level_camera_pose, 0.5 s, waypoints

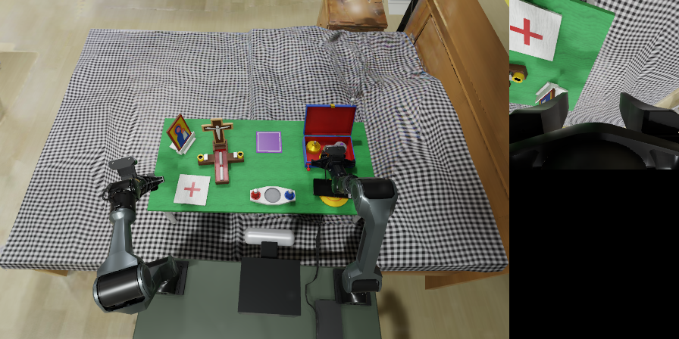R 317 1025 631, 2 50 86, -100 1 2, 41. L -356 888 420, -16 85 50, -95 0 -30, 61. Camera 1347, 1 88 47, 100 -2 0
R579756408502550586400501502041 L411722355484585550405500470061

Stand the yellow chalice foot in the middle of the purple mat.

R579756408501550586400500501026 L411722355484585550405500470062
